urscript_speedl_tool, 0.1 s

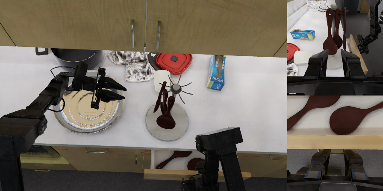R 250 1130 166, 1 91 41, 100 1 -5, 29. L -58 778 418, 98 20 -9, -9 -1 -100, 29. Camera 1021, 2 88 47, 100 -2 0

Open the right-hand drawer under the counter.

speedl(in_tool([-0.019, -0.003, -0.012, 0.00, 0.03, 0.00]), a=5) # right
rq_move(142) # right
speedl(in_tool([0.000, 0.000, 0.000, 0.00, 0.00, 0.00]), a=5) # left
rq_move(142) # left
